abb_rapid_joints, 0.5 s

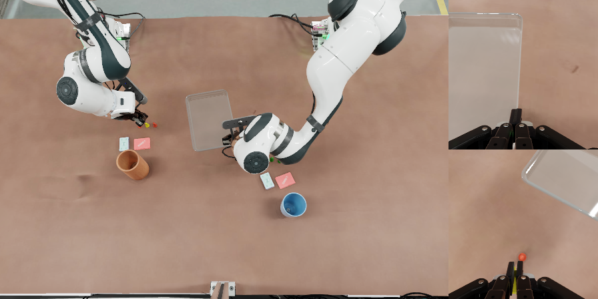R joints -7 8 30 -139 24 135 -129, 384 -290 101, -27 27 -92, 73 69 -1, 7. L joints -20 58 -26 -76 -6 105 132, 426 60 30, -60 -13 -79, -21 98 0, 2. Camera 866 32 1037, -35 -2 -94, 0 100 -2
T_ROB_R: MoveAbsJ [-7.3,7.8,29.7,-139.2,24.1,135.1,-128.8], vmax, fine, tool0;
T_ROB_R: g_MoveTo 7.3;
T_ROB_L: MoveAbsJ [-19.6,57.6,-25.9,-75.9,-5.9,105.3,132.4], vmax, fine, tool0;
T_ROB_L: g_MoveTo 2.3;

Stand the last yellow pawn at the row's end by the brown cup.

T_ROB_R: MoveAbsJ [-23.2,40.6,22.5,-112.2,29.4,92.9,-151.8], vmax, fine, tool0;
T_ROB_R: g_MoveTo 0.0;
T_ROB_L: g_MoveTo 0.0;
